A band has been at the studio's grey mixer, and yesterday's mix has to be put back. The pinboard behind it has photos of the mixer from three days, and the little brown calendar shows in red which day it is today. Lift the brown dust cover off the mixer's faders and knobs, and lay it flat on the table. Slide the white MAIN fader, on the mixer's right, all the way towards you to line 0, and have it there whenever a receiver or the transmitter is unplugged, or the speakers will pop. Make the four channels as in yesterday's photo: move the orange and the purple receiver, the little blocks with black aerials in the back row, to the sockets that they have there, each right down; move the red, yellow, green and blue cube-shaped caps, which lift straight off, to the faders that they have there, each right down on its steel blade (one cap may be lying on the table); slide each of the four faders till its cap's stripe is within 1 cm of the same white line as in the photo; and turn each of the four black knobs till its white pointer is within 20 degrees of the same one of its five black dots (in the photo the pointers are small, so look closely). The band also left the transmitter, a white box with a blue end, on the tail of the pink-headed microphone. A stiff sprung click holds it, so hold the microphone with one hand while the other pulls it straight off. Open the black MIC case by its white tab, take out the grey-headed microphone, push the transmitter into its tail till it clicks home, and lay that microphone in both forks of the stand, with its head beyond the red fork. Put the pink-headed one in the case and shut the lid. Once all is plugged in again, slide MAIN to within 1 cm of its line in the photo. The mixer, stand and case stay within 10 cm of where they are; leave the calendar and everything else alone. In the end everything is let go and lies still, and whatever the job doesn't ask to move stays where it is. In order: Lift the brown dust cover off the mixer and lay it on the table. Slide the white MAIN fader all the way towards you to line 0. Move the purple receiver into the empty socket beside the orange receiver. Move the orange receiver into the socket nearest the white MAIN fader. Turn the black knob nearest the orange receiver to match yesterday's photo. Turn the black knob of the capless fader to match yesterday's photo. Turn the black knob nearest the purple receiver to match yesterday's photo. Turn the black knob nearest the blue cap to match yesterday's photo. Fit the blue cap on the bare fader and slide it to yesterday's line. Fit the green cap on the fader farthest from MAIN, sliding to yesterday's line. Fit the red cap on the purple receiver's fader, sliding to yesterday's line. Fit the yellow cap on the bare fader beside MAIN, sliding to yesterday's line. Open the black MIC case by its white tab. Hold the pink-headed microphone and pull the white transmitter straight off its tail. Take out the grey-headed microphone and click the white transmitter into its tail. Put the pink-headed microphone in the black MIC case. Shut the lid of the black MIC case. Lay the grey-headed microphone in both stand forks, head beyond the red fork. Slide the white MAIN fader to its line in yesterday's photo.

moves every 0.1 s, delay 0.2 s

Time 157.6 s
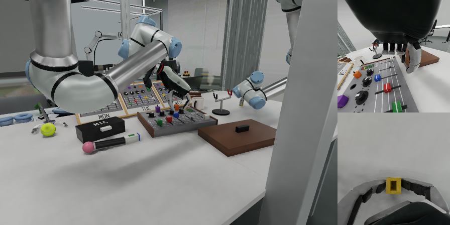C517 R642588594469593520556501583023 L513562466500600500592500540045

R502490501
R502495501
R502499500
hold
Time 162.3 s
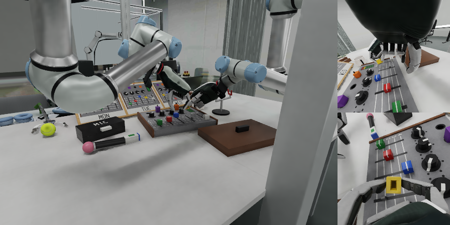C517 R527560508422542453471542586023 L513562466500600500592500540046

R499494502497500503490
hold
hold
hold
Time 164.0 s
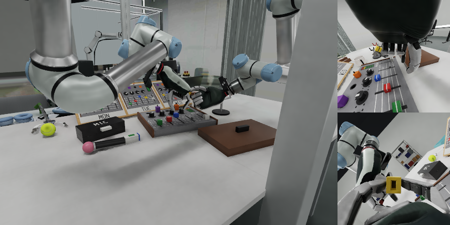C517 R529545497414464465451575544023 L513562466500600500592500540046

R521484493459503515490
R521487495459503512490
R521489496460502511490
R519491496463501509490
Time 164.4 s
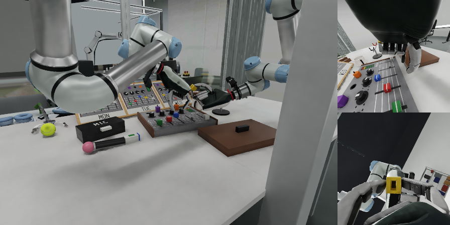C517 R536539495422437496437578504023 L513562466500600500592500540046

R517494496467500508490
R514495496472499506490
R512497496476499504490
R509498497482499503490
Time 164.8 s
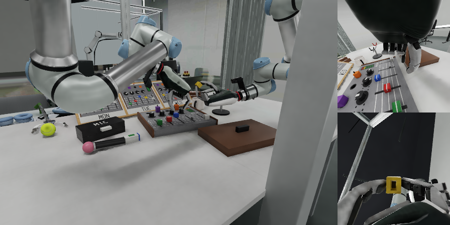C517 R543536494429434526429565473023 L513562466500600500592500540046

R505499497489499501490
R502500499496500501490
hold
hold
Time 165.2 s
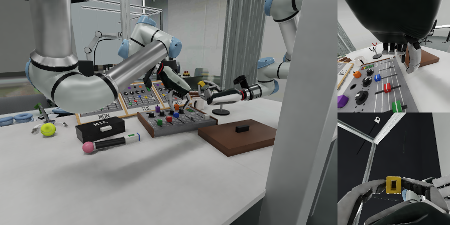C517 R545535493430438536428558462023 L513562466500600500592500540046

hold
hold
L502498501499498500500
L508491504496492499500
L517481509493483497500
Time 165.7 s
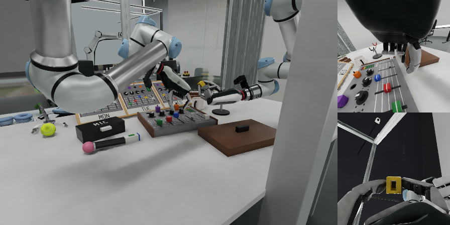C517 R545535493431438536428558462023 L513562466500600499591500542046

L526470514490475495500
L530461517488469493500
L531454520486465491500
L529449521487462489500
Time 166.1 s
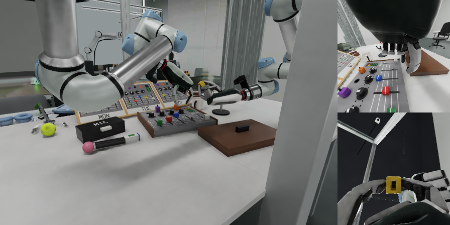C517 R545535493431438536428558462023 L521551471509599487573502569046

L526447523488462488500
L520447522491463487500
L514450521493467488500
L508455518495471489500
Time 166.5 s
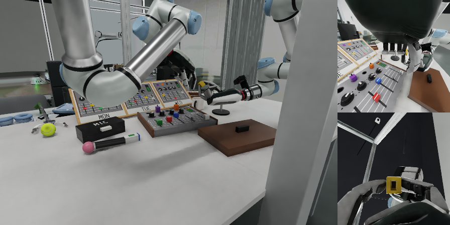C517 R545535493431438536428558462023 L529534478529594482538506592046

L504464515497478491500
L501477509499486494500
L501489504500495497500
L501496501
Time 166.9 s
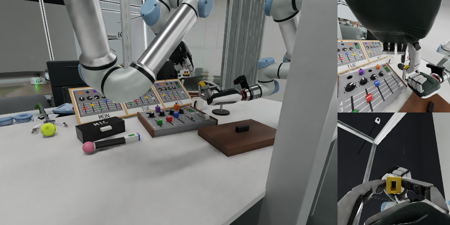C517 R545535493431438536428558462023 L531521484544589489509508599046

L501498500
hold
hold
hold
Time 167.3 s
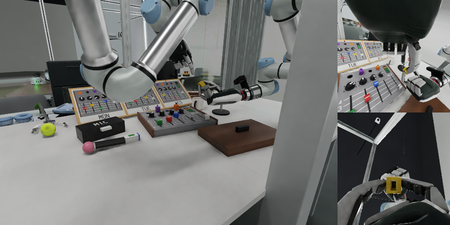C517 R545535493431438536428558462023 L531520484545589490508508599046

hold
L502502502499497499500
L508506507495489496500
L516513512491479492500
L520516516489472490500
L519516516490471491500
L515512514493475493500
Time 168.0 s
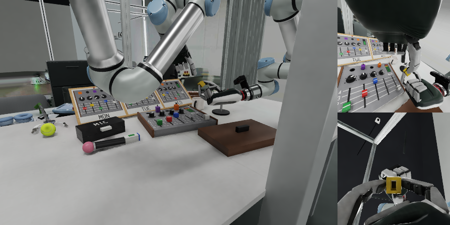C517 R545535493431438536428558462023 L535524488554584493487517598046

L510507509496484495500
L505503504499493498500
L502501500
L502501499
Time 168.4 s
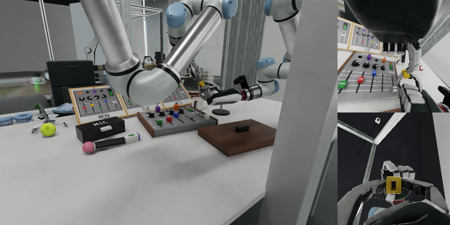C517 R545535493431438536428558462023 L538527492561580502466524591046

hold
hold
hold
hold
hold
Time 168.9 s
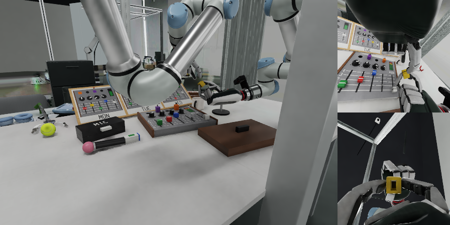C517 R545535493431438536428558462023 L539527492560580502466524591046

hold
L501504500499501498500
L502508500498503497500
L501510501497504497500
L500508501498503499500
L500507501
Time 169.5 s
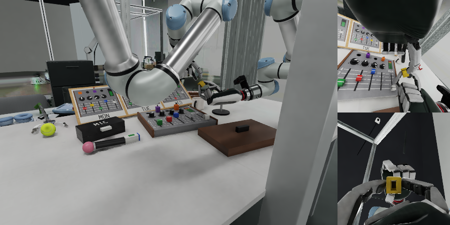C517 R545535493431438536428558462023 L540529492563578498470527591046

L501507500
L502508499499501499500
L502507499
L501507499
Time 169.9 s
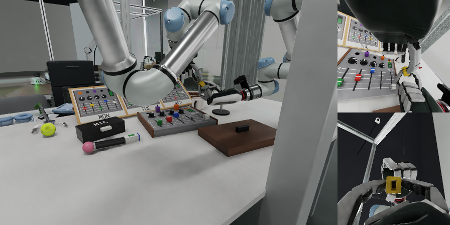C517 R545535493431438536428558462023 L541531492563577497471528592046

L501505500
L501505500
L502505499
L502504500
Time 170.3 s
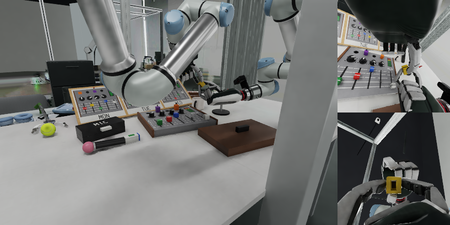C517 R545535493431438536428558462023 L542532492564577496472528592046

L501505499
L501504499
L501504499
L501504499
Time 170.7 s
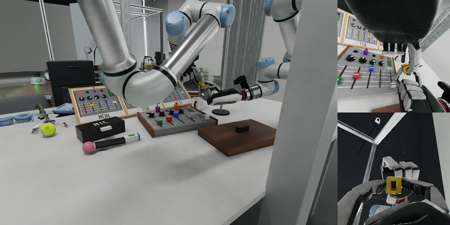C517 R545535493431438536428558462023 L543533492564577496472528592046

L500503500
L500504499
L501504499
L501504499
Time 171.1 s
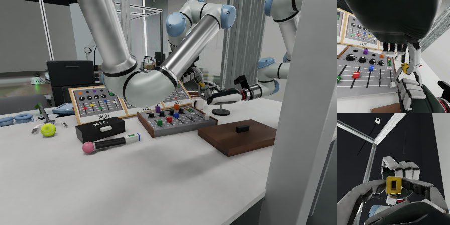C517 R545535493431438536428558462023 L543534492564577496472528592046

L501504499
L500504500
L501504499
L500503499
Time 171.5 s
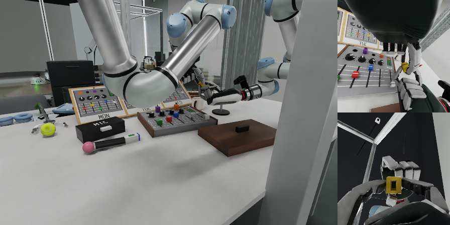C517 R545535493431438536428558462023 L544535492564577496472528592046

L500503499
L499502500
L499502500500500500460
L499502499500500500460
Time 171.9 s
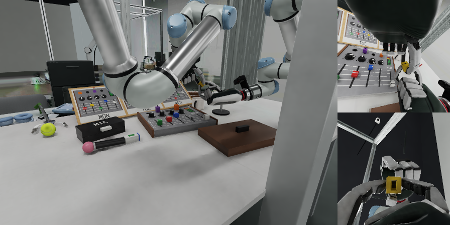C517 R545535493431438536428558462023 L544535492564577496472528592046

L499502499500500500478
L499501499500500500480
L499501499500500500480
L499501499500500500480
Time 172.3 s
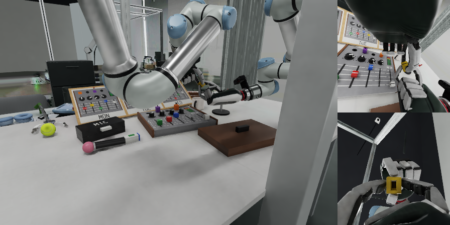C517 R545535493431438536428558462023 L544535492564577496472528592025

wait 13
R500500500500500500530
R500500500500500500530
R500500500500500500519
R500500500500500500506
hold
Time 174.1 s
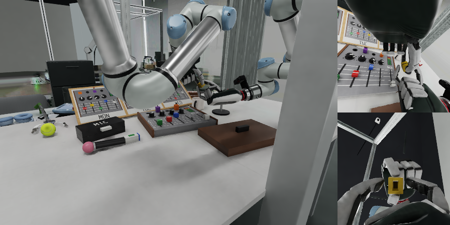C517 R545535493431438536428558462040 L544536492564577496472528592025

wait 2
R503502498500500500506
R506505497500500500506
R507507496500499500505
R506507497
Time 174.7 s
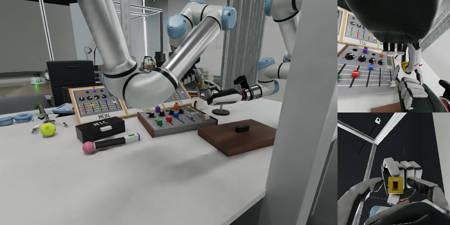C517 R546536492431437536428558462042 L544536492564577496472528592025

R506506496500500499506
R506505496500500499506
R505505497500500500505
R504504498
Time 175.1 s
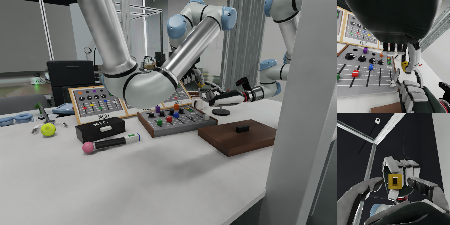C517 R548538491430438536428558462044 L544536492564577496472528592025

R504505497
R504504498
R504503498
R503503498500500499506
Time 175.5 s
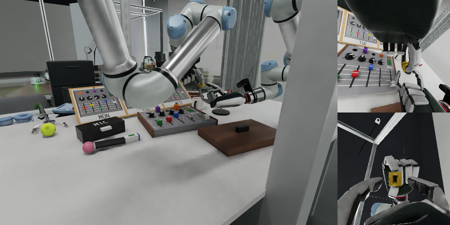C517 R549539491431438536428558461044 L544536492564577496472528592025

R503503498500500499506
R502502499500500500505
R502502499
R503502499
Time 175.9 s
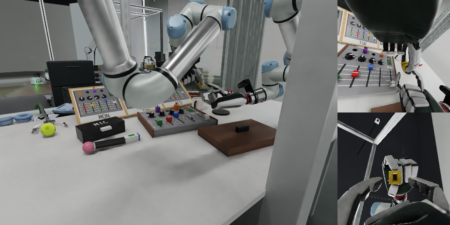C517 R550540490430438536428558461045 L544536492564577496472528592025

R503503499
R503503499
R502502498
R502502498
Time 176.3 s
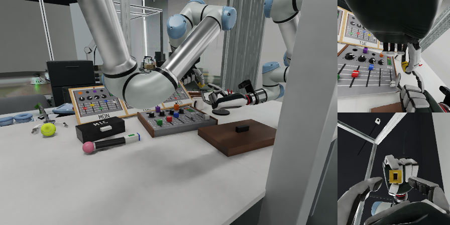C517 R551541490431438536428558461045 L544536492564577496472528592025

R502502499
R502502499
R503503499
R503503498
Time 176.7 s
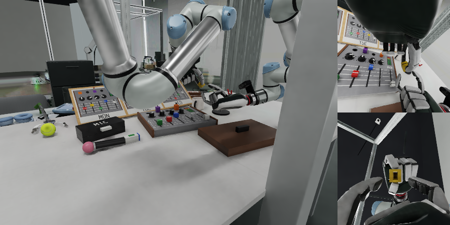C517 R552541489431438536428558461045 L544536492564577496472528592025

R502503499
R501502499
hold
hold
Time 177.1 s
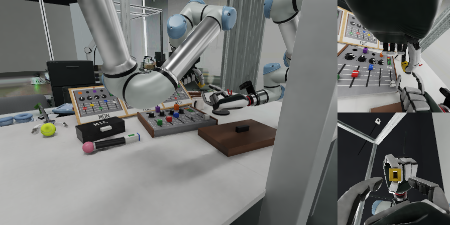C517 R552542489431438536428558461045 L544536492564577496472528592025

hold
R497506485496497498500
R490520446487490495500
R484534397475481490500
R486539365468477487500
R494533366469477485500
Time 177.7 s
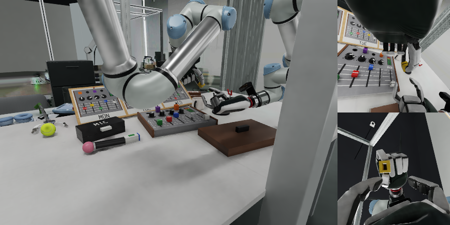C517 R549548472423447536437555446045 L544536492564577496472528592025

R501520402478484489500
R502508454490492494500
R501502488498498499500
hold
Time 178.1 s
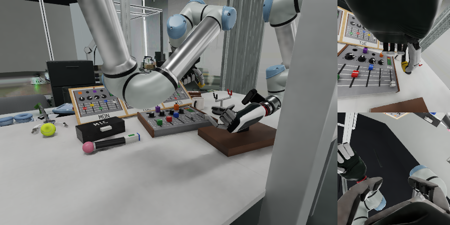C517 R549557434409470530459542419046 L544536492564577496472528592025

hold
hold
hold
L499506502500500502490
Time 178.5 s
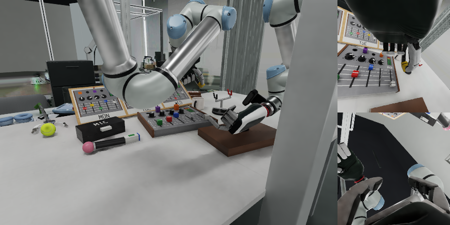C517 R549557434409470530459542419046 L544536492564577496472528592025

L497521507500499508490
L494542512501498516490
L491559513502498523490
L488568510502499528490
L486569504502499531490
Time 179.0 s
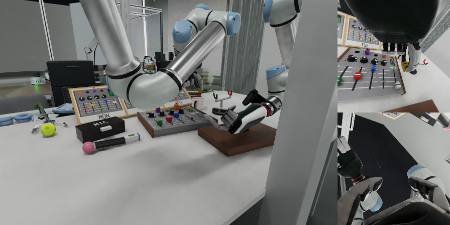C517 R549557434409470530459542419046 L542548495550587498466522591025

L485562498501500531490
L485551492501500529490
L488537491500501523490
L492523492501501515490
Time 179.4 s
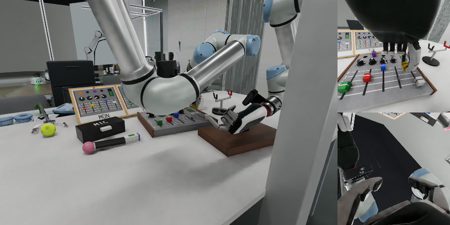C517 R549557434409470530459542419046 L537572495513599500460506592025

L496510496500501506490
L499503498
L498502499
L498501500
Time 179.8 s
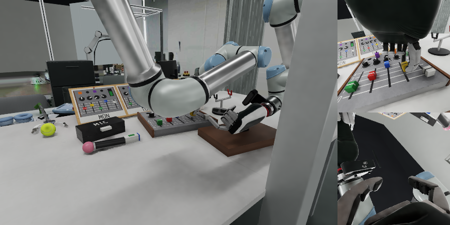C517 R549557434409470530459542419046 L535577493501600500461500592025

L498501500
L498501500
L498501500
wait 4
L499502500
L499504500500499500490
L499506499
L499505499
L501503499
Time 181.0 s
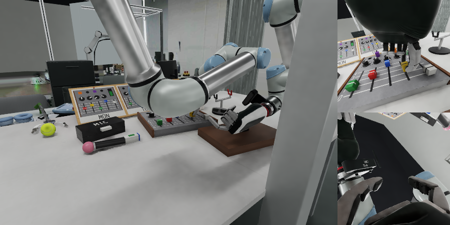C517 R549557434409470530459542419046 L534578493500600500460500592025

L502503499
L502504499
L502504499
L501504500
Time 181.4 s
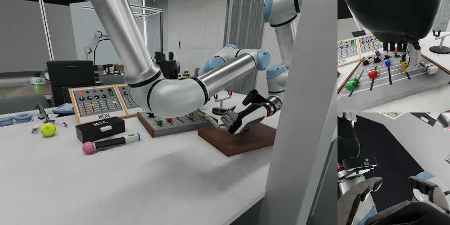C517 R549557434409470530459542419046 L534580493500600500460500592025

L501503500
L501503500
L501502499
L501503499
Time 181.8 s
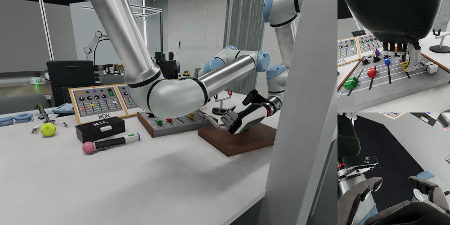C517 R549557434409470530459542419046 L534581493500600500460500592025

L501503499
L501503500
L501503500
L502503500
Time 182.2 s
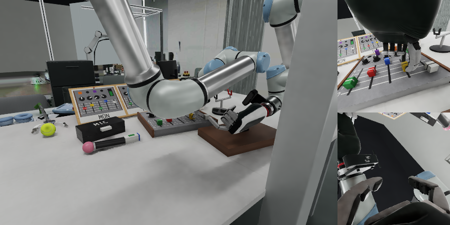C517 R549557434409470530459542419046 L534582493500600500460500592025

L501503499
L501503499
L501502499
hold
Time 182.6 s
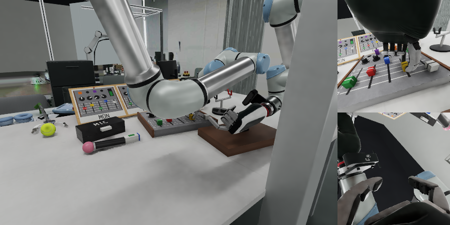C517 R549557434409470530459542419046 L534583493500600500460500592025

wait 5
L500500503
L499500505
L497500511
L496500513
L497500510
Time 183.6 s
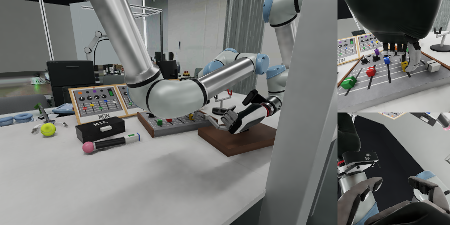C517 R549557434409470530459542419046 L533583495500600500460500592025

L497500510
L496500512
L497500511
L497500510
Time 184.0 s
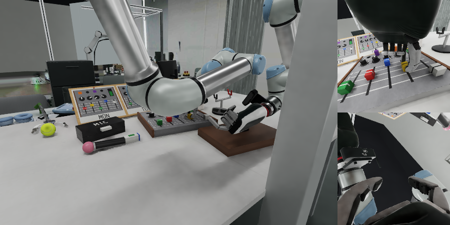C517 R549557434409470530459542419046 L532583499500600500460500592025

L497500510
L497500511
L497500509
L497500509
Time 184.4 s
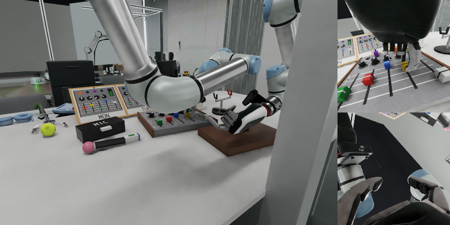C517 R549557434409470530459542419046 L530583502500600500460500592025

L498500507
L500500503
hold
L501500500500500500525
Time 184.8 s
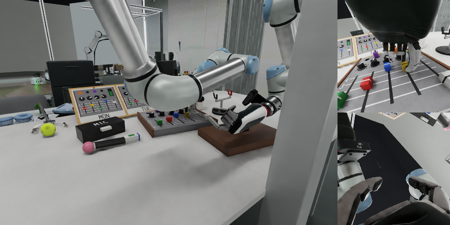C517 R549557434409470530459542419046 L529583505500600500460500592025

L501500500500500500525
L501500500500500500516
L501499501500500500505
hold
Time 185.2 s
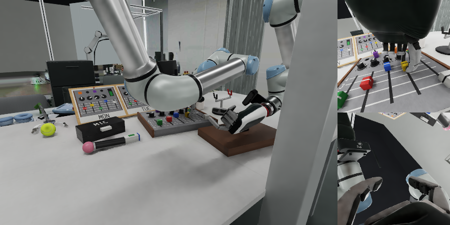C517 R549557434409470530459542419046 L529583505500600500460500592037

hold
hold
L500494500500500500506
L500488500500500500506
L500484500500500500507
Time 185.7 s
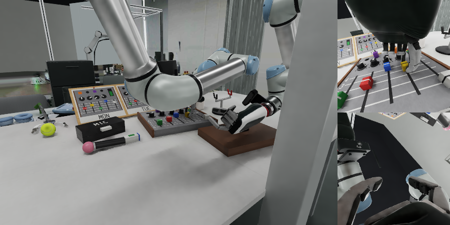C517 R549557434409470530459542419046 L529582505500600500460500592039

L500484501500500500507
L499484501500500500507
L499484502500500500506
L499489501501500500471
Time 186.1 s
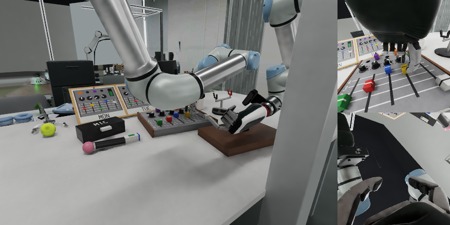C517 R549557434409470530459542419046 L530577504500600499460501592043

L499495501501499500471
L498499501500499500488
hold
hold
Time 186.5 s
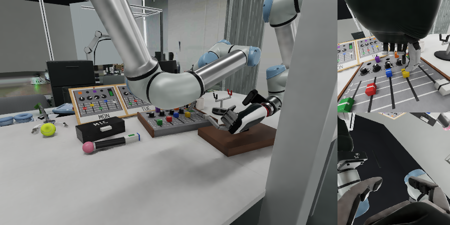C517 R549557434409470530459542419046 L530575505500600500459500591020

hold
hold
hold
hold
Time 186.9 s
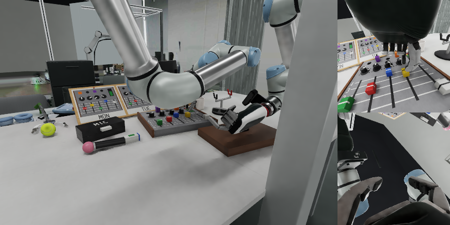C517 R549557434409470530459542419046 L529575505500600500459500591019

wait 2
L498500497500501501500
L492501491499503502500
L481503482498507504500
L471505472497510505500
L461502466496513507500
L455499459496515508500
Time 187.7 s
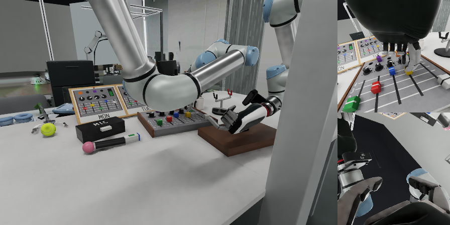C517 R549557434409470530459542419046 L524575500496600498466501594019

L448495455496516510500
L444491451498517510500
L443486451498518511500
L445481451499519510500
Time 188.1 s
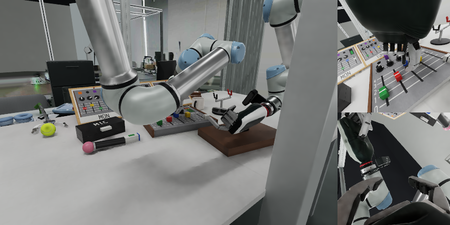C517 R549557434409470530459542419046 L504572481483598496488502599019

L448478454500517510500
L453477458501515509500
L460479465501513508500
L470483474501510506500
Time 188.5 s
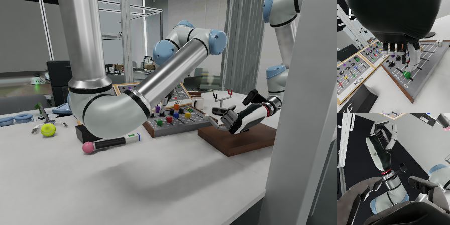C517 R549557434409470530459542419046 L487565466472596500507502600019

L481489484501507504500
L492496493500503502500
L498499498
hold
